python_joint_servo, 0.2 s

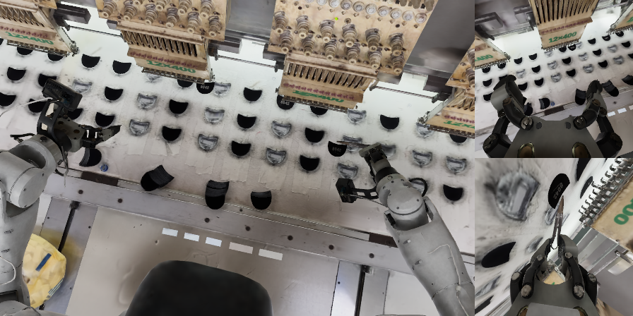R joints -8 -28 -11 -84 -115 -13 -1, 582 -319 56, 72 29 -63, 43 53 73, 14. L joints 80 -51 -111 -125 36 -4 -73, 464 346 265, 80 -22 -56, -27 -96 -1, 120. Camera 180 -44 1194, 26 6 -96, 21 -98 0
right.servo_j([-0.148, -0.485, -0.190, -1.462, -2.002, -0.228, -0.011])
right.gripper.move(0.014)
left.servo_j([1.403, -0.886, -1.930, -2.175, 0.631, -0.067, -1.282])
left.gripper.move(0.120)

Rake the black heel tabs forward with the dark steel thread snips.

right.servo_j([-0.146, -0.466, -0.190, -1.484, -2.001, -0.233, -0.008])
right.gripper.move(0.000)
